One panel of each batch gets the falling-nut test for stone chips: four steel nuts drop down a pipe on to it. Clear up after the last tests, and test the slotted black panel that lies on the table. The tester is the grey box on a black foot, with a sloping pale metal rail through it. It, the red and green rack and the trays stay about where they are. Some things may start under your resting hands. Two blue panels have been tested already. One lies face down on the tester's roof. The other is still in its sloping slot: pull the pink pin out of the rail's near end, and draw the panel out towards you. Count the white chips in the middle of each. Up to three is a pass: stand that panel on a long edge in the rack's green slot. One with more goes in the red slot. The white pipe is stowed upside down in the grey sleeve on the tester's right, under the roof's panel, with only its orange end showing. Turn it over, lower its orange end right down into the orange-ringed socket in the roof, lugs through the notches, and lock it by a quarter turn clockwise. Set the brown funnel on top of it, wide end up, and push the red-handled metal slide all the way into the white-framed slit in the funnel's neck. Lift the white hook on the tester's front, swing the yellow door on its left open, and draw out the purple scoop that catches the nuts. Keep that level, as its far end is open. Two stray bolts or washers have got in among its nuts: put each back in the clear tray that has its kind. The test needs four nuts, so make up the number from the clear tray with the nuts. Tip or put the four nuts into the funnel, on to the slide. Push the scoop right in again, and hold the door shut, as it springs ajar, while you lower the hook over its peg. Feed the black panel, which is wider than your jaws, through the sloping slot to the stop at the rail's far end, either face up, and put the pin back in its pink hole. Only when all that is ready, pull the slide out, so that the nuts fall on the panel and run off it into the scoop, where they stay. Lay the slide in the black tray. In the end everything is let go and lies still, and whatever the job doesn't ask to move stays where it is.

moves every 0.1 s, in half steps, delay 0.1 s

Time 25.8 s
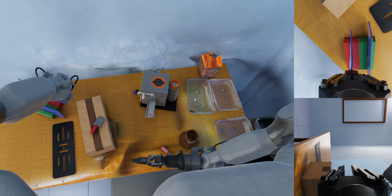C563 R481698279400501502499400499021e616633296 L379707358447580530459507409003e402582276

L487526527495486516498
L489510515499492508498
L495504506
L496498500
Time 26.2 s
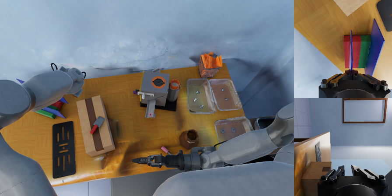C563 R481698279400501502499400499021e616633296 L377712362438575522466500406003e411590287

L496498500
L496498500
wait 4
L496504500
L496508500500498498498
L496512500
L498514500
L502516500498500498498
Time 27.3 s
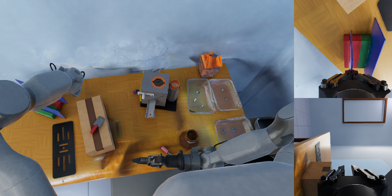C563 R481698279400501502499400499021e616633296 L376712363438575522467501405003e411591287

L500516500
L500514500498500496498
L500514498
L500512500
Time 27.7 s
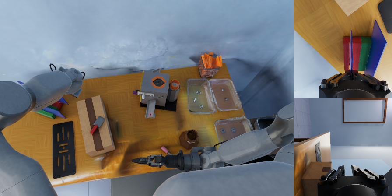C563 R481698279400501502499400499021e616633296 L376715363439577521467500405003e410593288

L502514500
L502514500
L502514500
L502514500
